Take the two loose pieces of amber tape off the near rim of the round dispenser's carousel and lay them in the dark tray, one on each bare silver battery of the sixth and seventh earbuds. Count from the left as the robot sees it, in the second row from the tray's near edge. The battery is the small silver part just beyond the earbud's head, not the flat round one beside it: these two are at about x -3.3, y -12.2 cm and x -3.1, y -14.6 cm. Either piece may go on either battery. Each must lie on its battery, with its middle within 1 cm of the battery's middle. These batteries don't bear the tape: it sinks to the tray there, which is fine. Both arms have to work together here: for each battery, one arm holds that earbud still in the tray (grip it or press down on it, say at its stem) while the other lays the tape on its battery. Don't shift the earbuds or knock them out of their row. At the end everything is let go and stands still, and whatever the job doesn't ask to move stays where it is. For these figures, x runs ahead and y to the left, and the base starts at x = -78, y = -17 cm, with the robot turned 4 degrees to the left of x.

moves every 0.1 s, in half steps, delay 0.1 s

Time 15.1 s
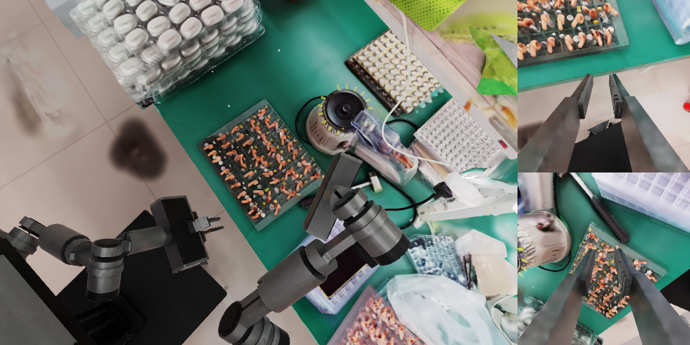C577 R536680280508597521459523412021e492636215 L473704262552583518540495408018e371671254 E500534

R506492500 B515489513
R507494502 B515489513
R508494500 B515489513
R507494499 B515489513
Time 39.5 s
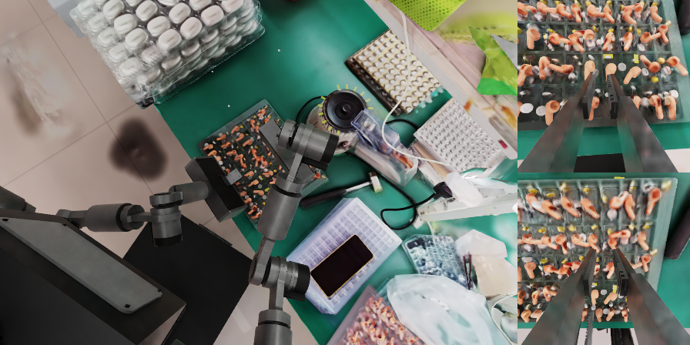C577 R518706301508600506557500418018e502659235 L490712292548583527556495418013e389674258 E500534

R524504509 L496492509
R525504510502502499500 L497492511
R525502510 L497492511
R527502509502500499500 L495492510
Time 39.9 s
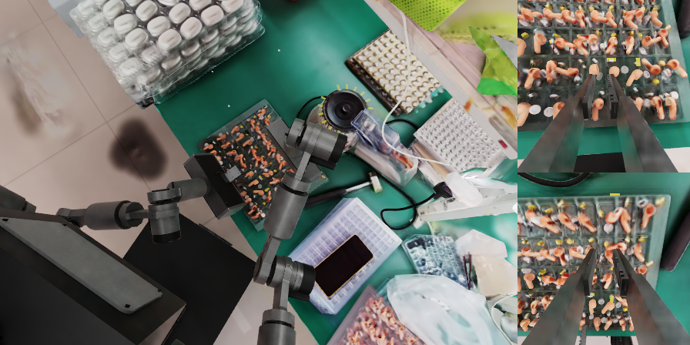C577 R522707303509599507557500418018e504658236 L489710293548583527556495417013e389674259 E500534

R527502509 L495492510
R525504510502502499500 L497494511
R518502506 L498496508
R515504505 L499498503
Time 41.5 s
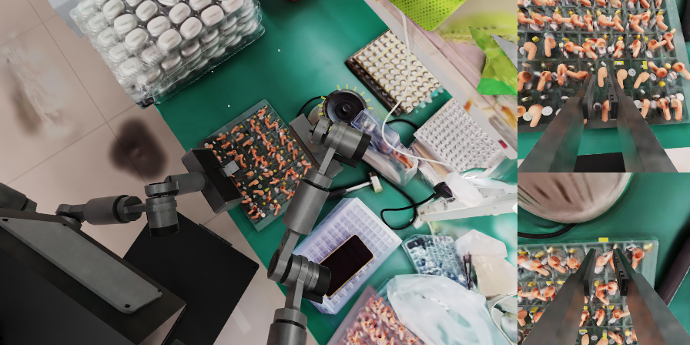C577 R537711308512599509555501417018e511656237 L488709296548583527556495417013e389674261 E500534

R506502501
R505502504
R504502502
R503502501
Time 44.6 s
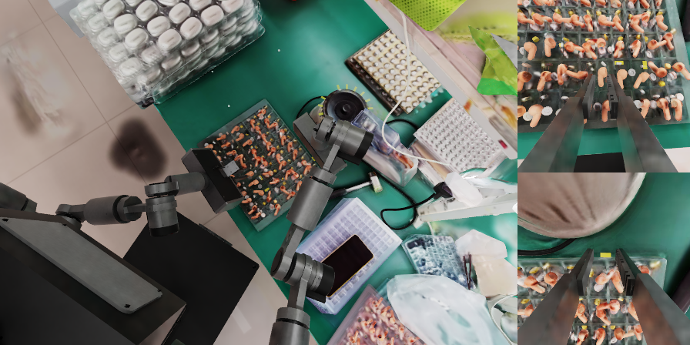C577 R540716311513599510556501417025e513655238 L488709296548583527556495417013e389674261 E500534

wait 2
R503502501
R503504501
R503506501
hold
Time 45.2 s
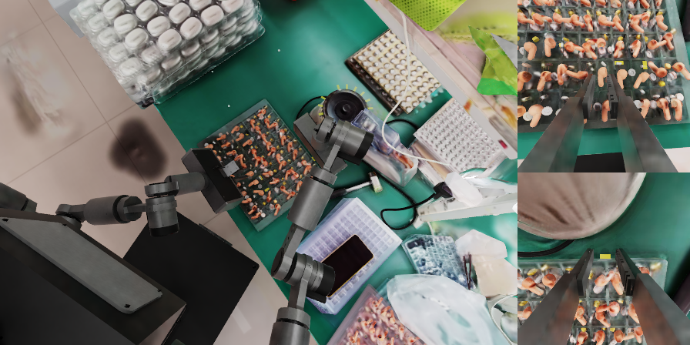C577 R540717311513599510556501417025e513655237 L488709296548583527556495417013e389674261 E500534

R500502500
R500504500
R500506500
R500506500
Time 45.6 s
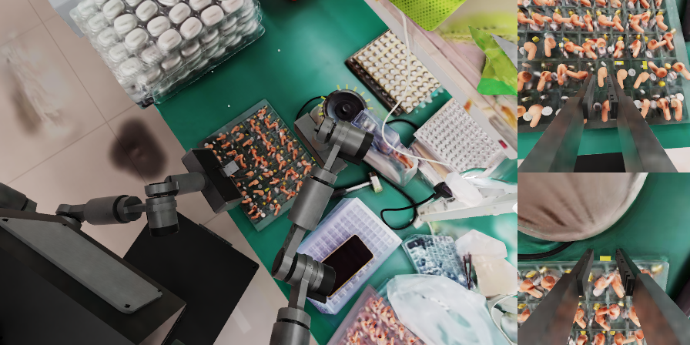C577 R541717311513599510556501417025e513655237 L488709296548583527556495417013e389674261 E500534

R500504500
R500506500
R500504500
R500504500
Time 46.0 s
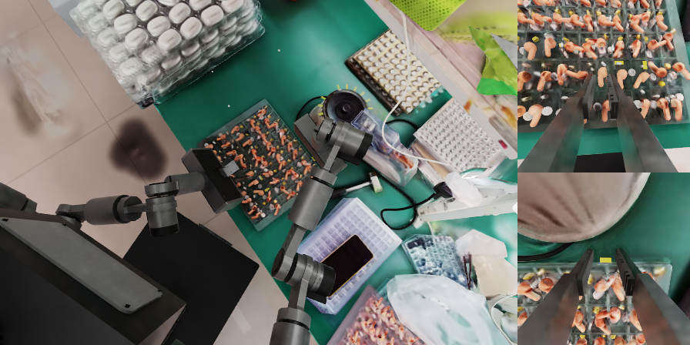C577 R541719312513599511557501418025e513655237 L488709296548583527556495417013e389674261 E500534

R500504500
hold
hold
hold
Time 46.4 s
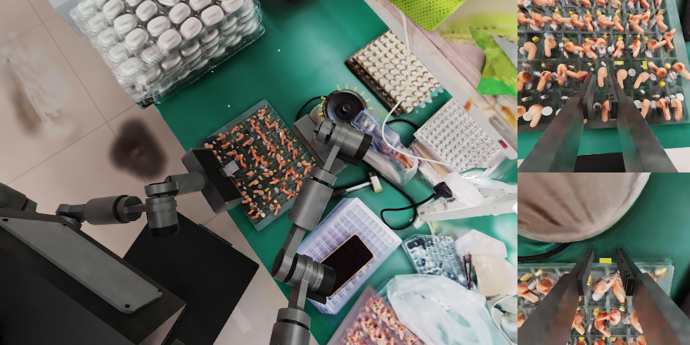C577 R541719312513599511557501418025e513655237 L488709296548583527556495417013e389674261 E500534

hold
R497500499
R495500496
R498500497
R502502499
hold
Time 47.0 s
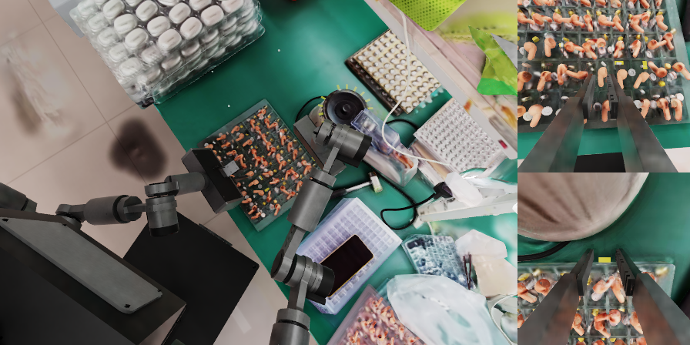C577 R541720311513599511556502417025e513656237 L488709296548583527556495417013e389674261 E500534

hold
hold
hold
R497500499
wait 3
R499498498498500501495
R501498497498500501495
R500500500500500500495
R500500500500500500495
R500498500500500500495
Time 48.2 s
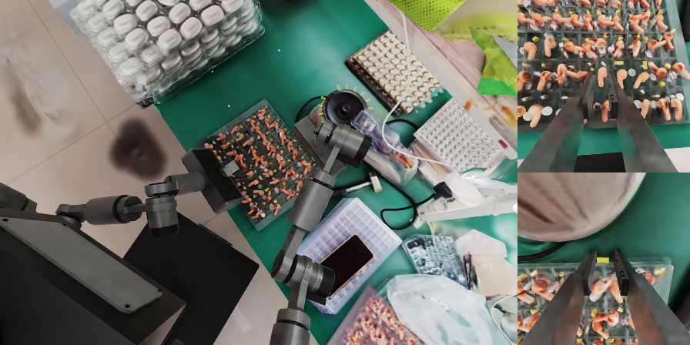C577 R541720311513599510556501417019e513656237 L488709296548583527556495417013e389674261 E500534

R500498500500500500495
R500500500500500500495
R500500500500500500495
R501498502500500500495
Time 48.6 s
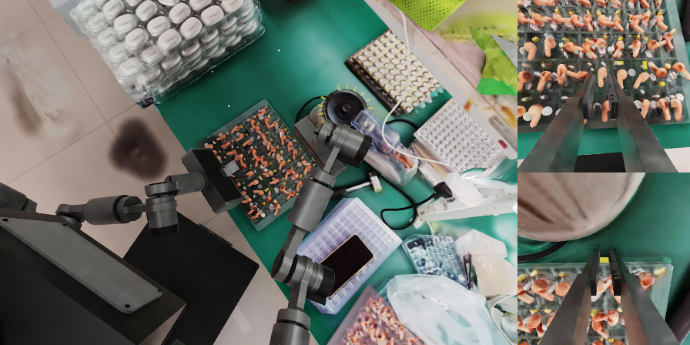C577 R541720311513599510556501417009e513656237 L488709296548583527556495417013e389674261 E500534

R499498503500500500495
hold
hold
hold
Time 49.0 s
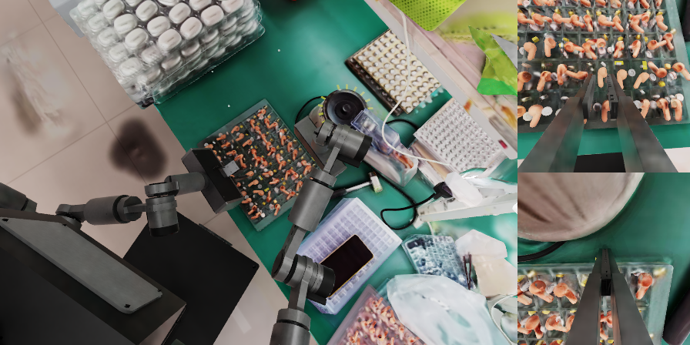C577 R541720311513599510556501417000e513656237 L488709296548583527556495417013e389674261 E500534

hold
R503496501
R504492502
R504488502
R504484502
R500482500
R497482499
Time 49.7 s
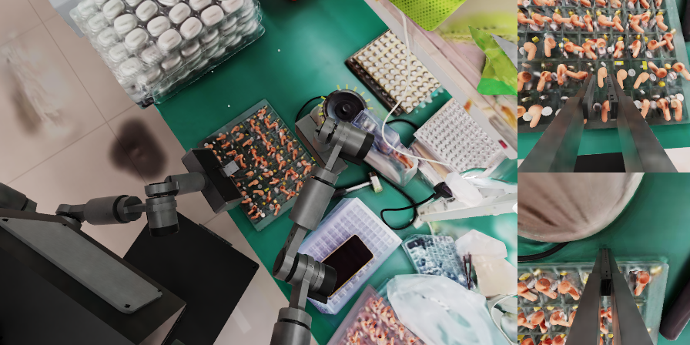C577 R541718311512599509556501417000e514655237 L488709296548583527556495417013e389674261 E500534

R492482495
R487480494
R491488496
hold
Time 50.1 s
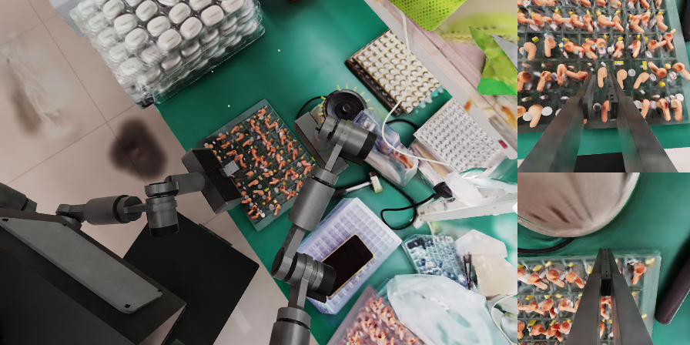C577 R540714310512599510555502417000e513655238 L488709296548583527556495417013e389674261 E500534

hold
hold
R501500502502500499526
R500500500500500500526
R500500500500500500517
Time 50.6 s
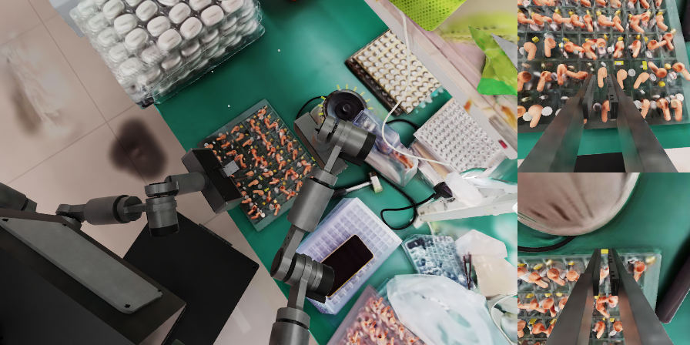C577 R540714310512599510555502417008e513655237 L488709296548583527556495417013e389674261 E500534

hold
hold
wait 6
R503504501
R507508503
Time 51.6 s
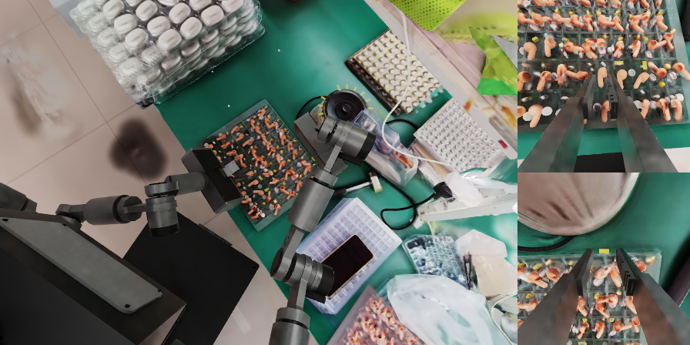C577 R540714310512599510555502417026e513655237 L488709296548583527556495417013e389674261 E500534

R508508505
R505504504
R503506501
R503508501
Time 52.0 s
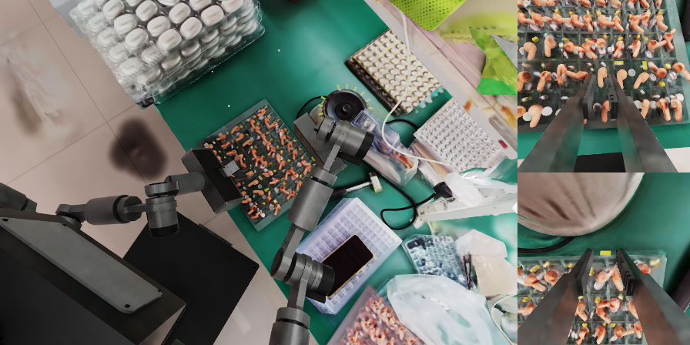C577 R540716311512599510556502417026e513655237 L488709296548583527556495417013e389674261 E500534

R503508501
R503506501
R502506499
R502506499
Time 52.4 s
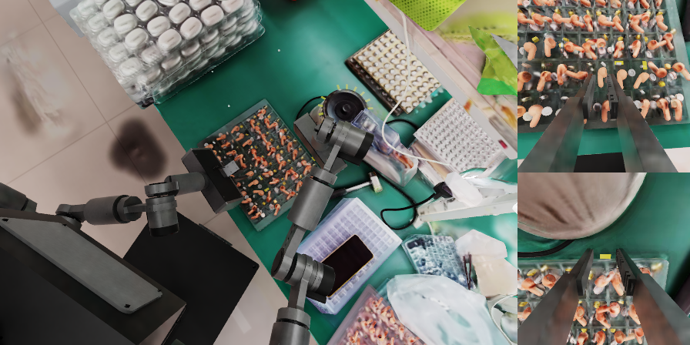C577 R540717311512599510556502417026e513655237 L488709296548583527556495417013e389674261 E500534

R500506500
R500506500
R499506498
R497506499
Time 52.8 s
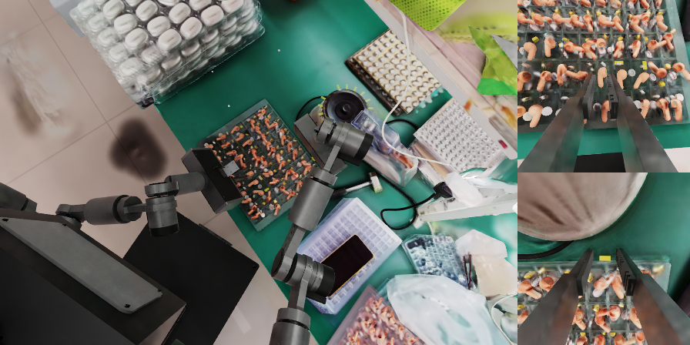C577 R541718311513599511556502417026e513655237 L488709296548583527556495417013e389674261 E500534

R497506499
hold
R499502498
R500504500
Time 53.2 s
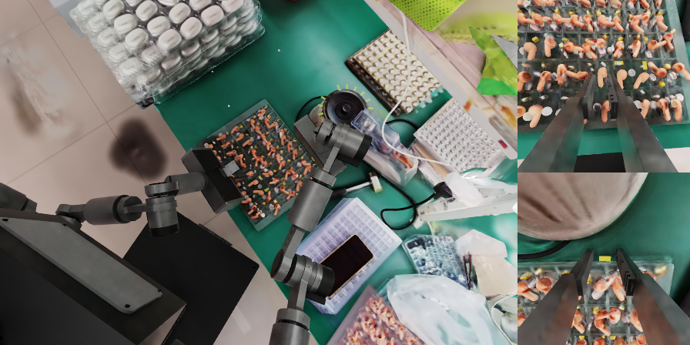C577 R541719311513599511556502417026e513656237 L488709296548583527556495417013e389674261 E500534

R500506500
R499504498
hold
hold
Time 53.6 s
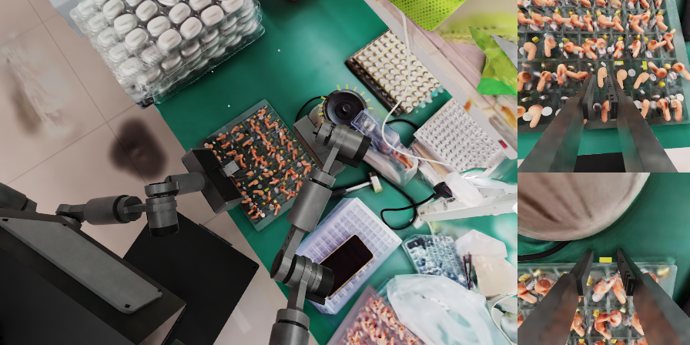C577 R540720311513599511556502417026e513656236 L488709296548583527556495417013e389674261 E500534

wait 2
R500502500
hold
R500502500500500500495
R500500500500500500495
R500500500500500500495
R500500500500500500495
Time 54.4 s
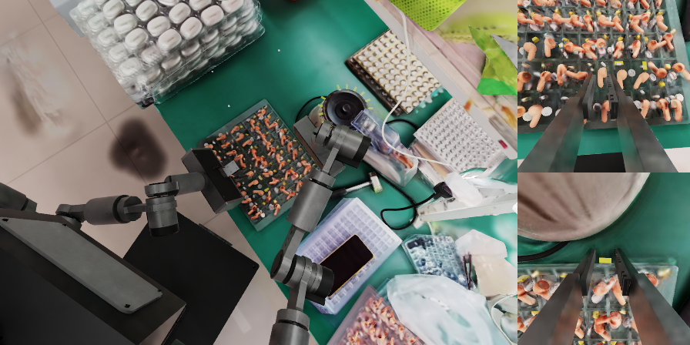C577 R541720311513599511556502417020e513656236 L488709296548583527556495417013e389674261 E500534

R500500500500500500495
R500498500500500500495
R500498500500500500495
R500500500500500500495
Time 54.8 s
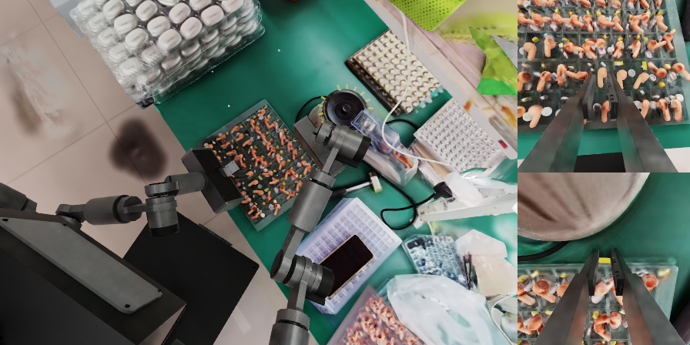C577 R541721311513599511556502417013e513656236 L488709296548583527556495417013e389674261 E500534

R500500500500500500495
R500498500500500500495
R500500500500500500495
R500500500500500500495
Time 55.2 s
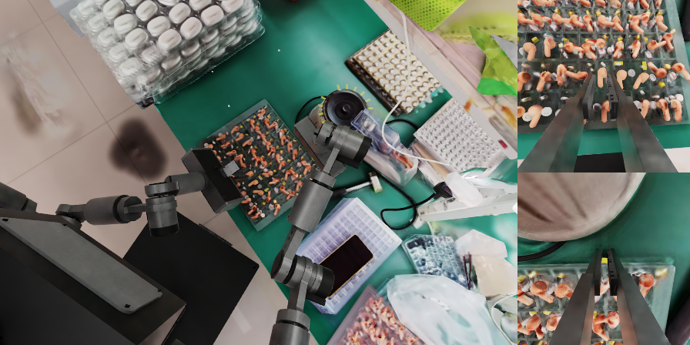C577 R541721311513599510556502417005e513656236 L488709296548583527556495417013e389674261 E500534

hold
hold
hold
hold
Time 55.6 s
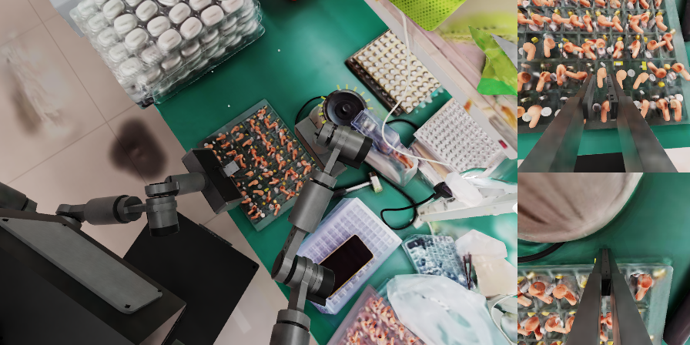C577 R541721310513599510556501417000e513656236 L488709296548583527556495417013e389674261 E500534

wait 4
R500494500
R500490500
R500494500500498500523
R500498500500498500523
R500498500500500500516
hold
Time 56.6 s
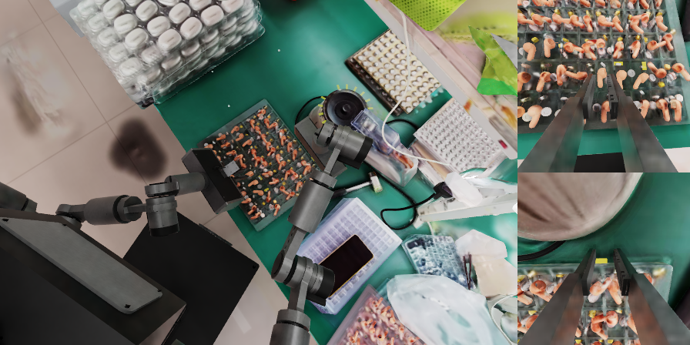C577 R541720310512599510556502417021e513656236 L488709296548583527556495417013e389674261 E500534

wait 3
R498500501
R496500500
R496500500
R494500499
R497498499
hold
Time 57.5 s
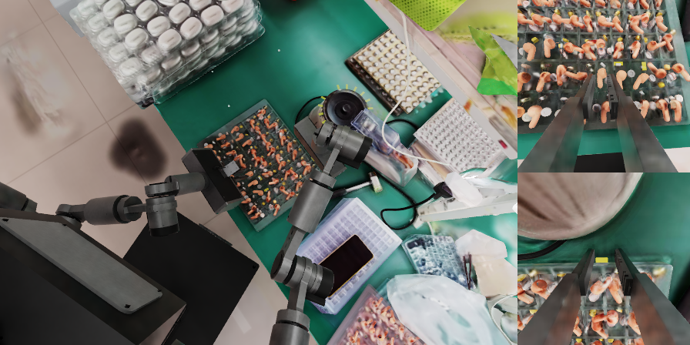C577 R541720310513599510556501417023e513656236 L488709296548583527556495417013e389674261 E500534

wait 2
R500496500
R499492503
R498494504
R499496506
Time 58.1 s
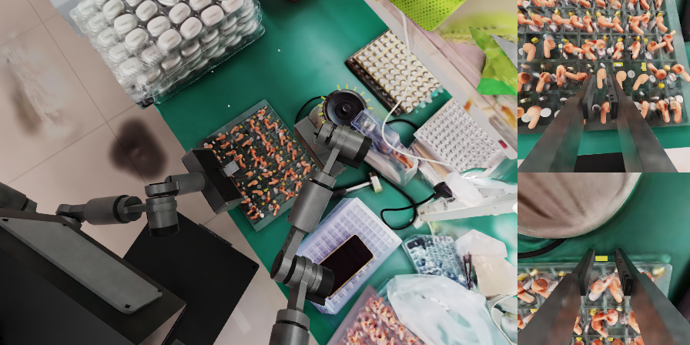C577 R541720310512599510556501417023e513656236 L488709296548583527556495417013e389674261 E500534

R499498503500500500495
R501498502500500500495
R500500500500500500495
R500500500500500500495
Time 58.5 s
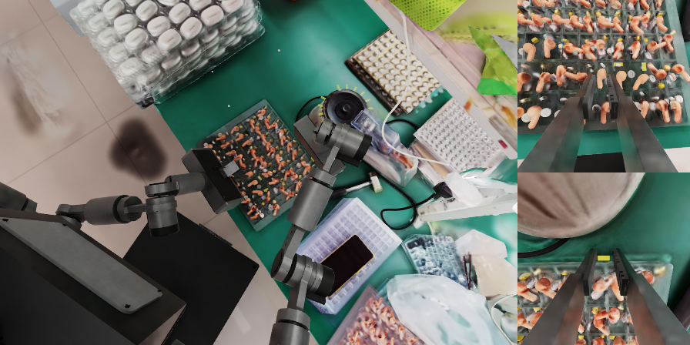C577 R540719311512599510556501417018e513655237 L488709296548583527556495417013e389674261 E500534

R501500502500500500495
R501498502500500500495
R500498500500500500495
hold
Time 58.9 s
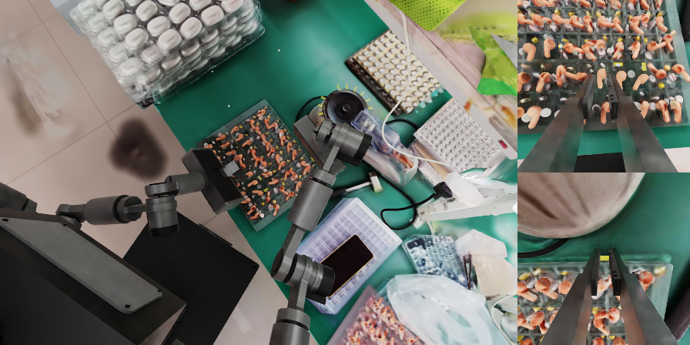C577 R540719311512599510556501417009e513655237 L488709296548583527556495417013e389674261 E500534

hold
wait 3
R500504500
R500506500
R500504500
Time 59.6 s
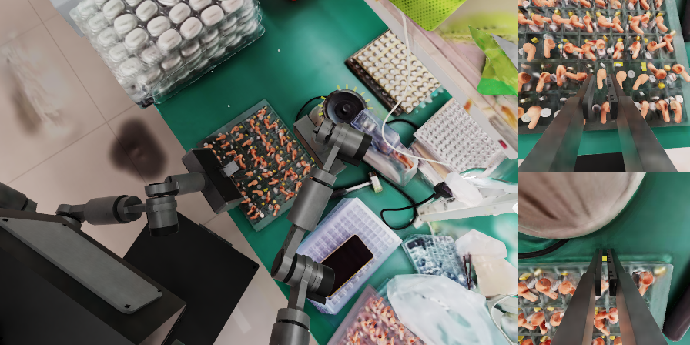C577 R540719311512599510556501417006e513655237 L488709296548583527556495417013e389674261 E500534

R500504500
R500504500
R500504500
R501504502
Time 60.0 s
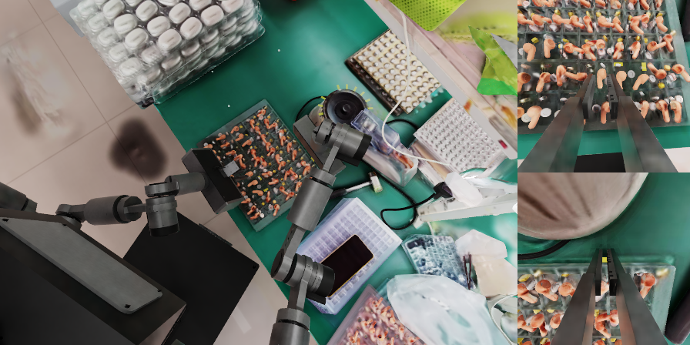C577 R540720311512599510556501417006e513655237 L488709296548583527556495417013e389674261 E500534

hold
hold
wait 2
R503500501
R504500500
